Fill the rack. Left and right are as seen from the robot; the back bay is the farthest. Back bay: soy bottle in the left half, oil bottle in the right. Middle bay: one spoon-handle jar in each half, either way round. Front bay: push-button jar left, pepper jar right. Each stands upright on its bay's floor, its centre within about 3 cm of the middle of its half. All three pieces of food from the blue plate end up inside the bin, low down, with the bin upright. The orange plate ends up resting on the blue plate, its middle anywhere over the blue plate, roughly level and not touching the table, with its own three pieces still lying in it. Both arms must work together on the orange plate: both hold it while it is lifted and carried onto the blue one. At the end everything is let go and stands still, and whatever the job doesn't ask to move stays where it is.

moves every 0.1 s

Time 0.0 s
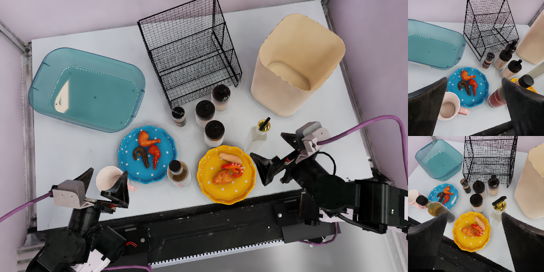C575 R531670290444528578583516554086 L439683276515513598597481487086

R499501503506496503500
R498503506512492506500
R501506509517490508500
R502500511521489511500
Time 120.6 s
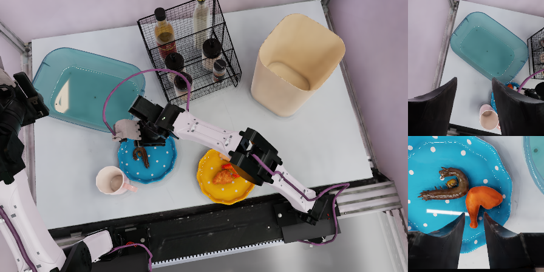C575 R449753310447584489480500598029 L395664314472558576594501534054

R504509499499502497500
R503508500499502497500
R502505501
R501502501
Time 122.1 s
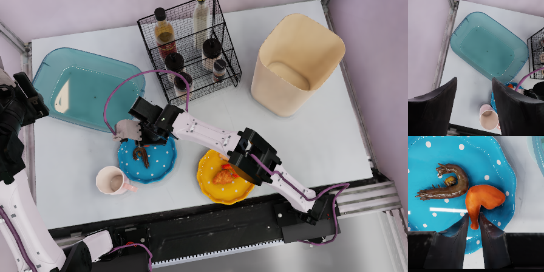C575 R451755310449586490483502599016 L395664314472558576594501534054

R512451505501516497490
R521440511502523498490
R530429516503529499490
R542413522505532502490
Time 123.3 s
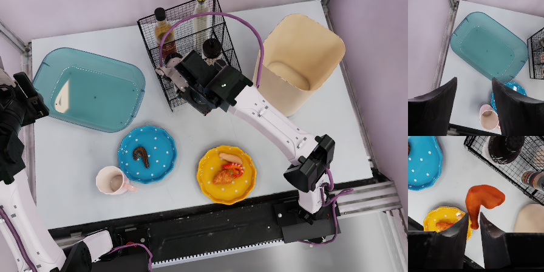C575 R491710327465589527555496584016 L395664314472558576594501534054

R579430524507528503490
R580437524506529503490
R581443523505529502490
R580452524504529503490
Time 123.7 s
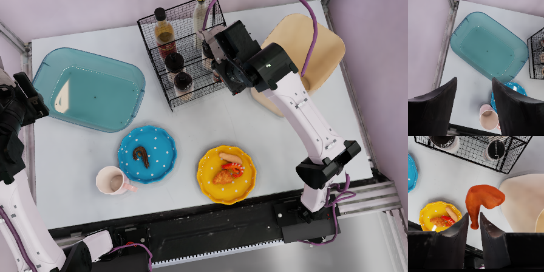C575 R516693338474588541579494561016 L395664314472558576594501534054

R579459524503529504490
R579470526502530505490
R579477527501530506490
R573489531502529506490
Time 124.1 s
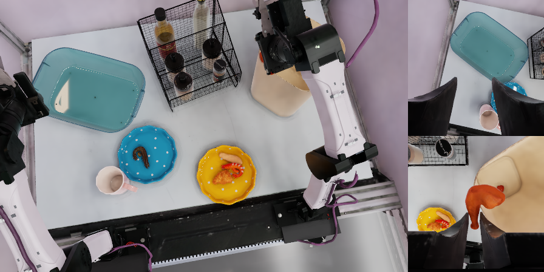C575 R541685348485586549594497534016 L395664314472558576594501534054

R567499534502527506490
R553505528501522504490
R542506525501517504490
R525503516502510502490
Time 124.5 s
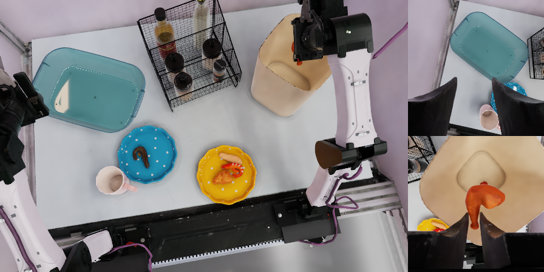C575 R559688355495587548600500510016 L395664314472558576594501534054

R514497509503504501490
R505492505505501501490
R502491504505500501490
R502491504505500501490
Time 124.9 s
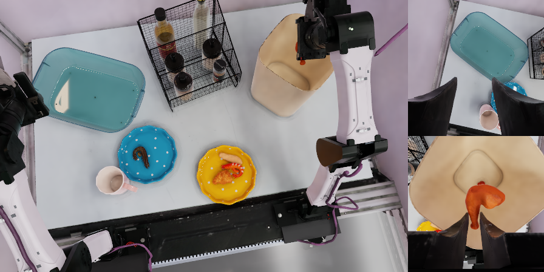C575 R561689356496588547600500507016 L395664314472558576594501534054

R502489504505500501490
R502489504505500501490
R502489504505500501490
R501489504505500501490
R500489504505499501490
R500490503505499501490
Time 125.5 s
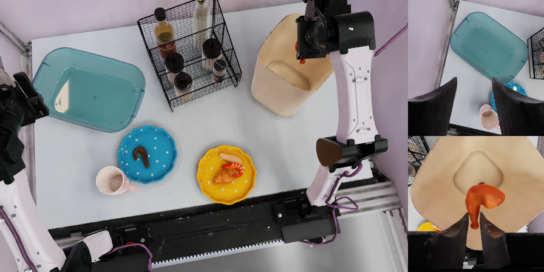C575 R561688357496587549600500507016 L395664314472558576594501534054

R500491502504499501490
R500493500
R501494498
R501495498
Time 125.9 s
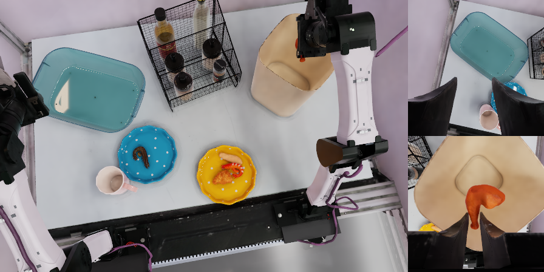C575 R561687357495586551600501507016 L395664314472558576594501534054

R501496498
R501498499
hold
hold
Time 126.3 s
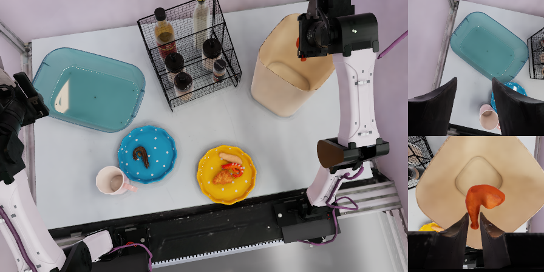C575 R561686357495585552600501508016 L395664314472558576594501534054

R500502500
R500502500
R500502500
R500502500
R500503499
R500503500
R500502499
R501511504500501500490
R501519509502501500490
R502533510501501500490
R503540511501502500490
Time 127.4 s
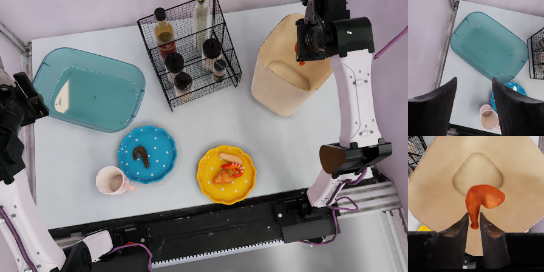C575 R562693357496587549600501507016 L395664314472558576594501534054

R503544512502502500490
R503548512502502499490
R503556511501501499490
R503562511500501499490
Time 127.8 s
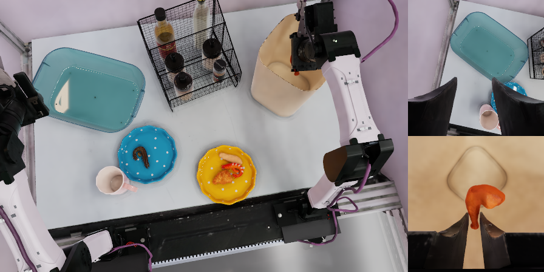C575 R563708357497589546600500506016 L395664314472558576594501534054

R505569509499501499490
R505572508498502498490
R505571506498501498490
R505571504497501497490
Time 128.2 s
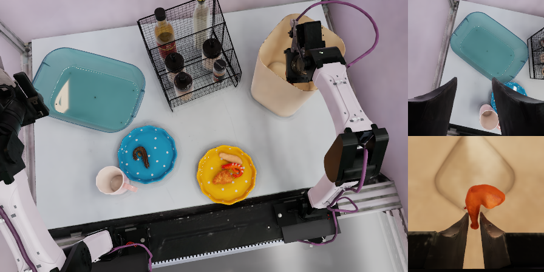C575 R564730356498591541600499505016 L395664314472558576594501534054

R505567501495500497490
R505562497494500496490
R504543495494500497490
R504526494495500497490
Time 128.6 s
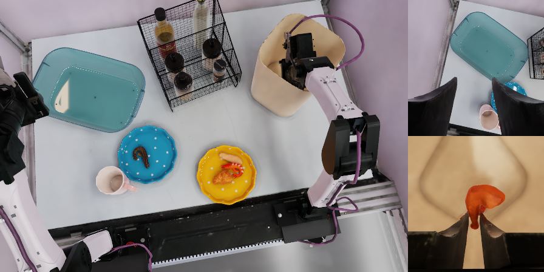C575 R565744356499593537600499506016 L395664314472558576594501534054

R503516495496501498490
R503514495497501498490
R503514495496501498490
R503514495496501498490
